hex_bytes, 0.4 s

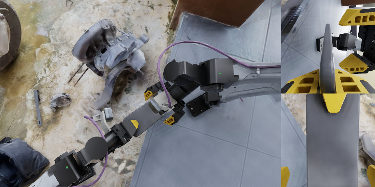R 57 629 97, -60 67 -44, -63 -5 78, 92. L -24 625 46, 71 41 57, 38 -91 19, 11. Camera 976, 0 97 24, 100 0 0

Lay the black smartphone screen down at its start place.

7B47F38AC80B7EF8050008008008007F28037FAFFF
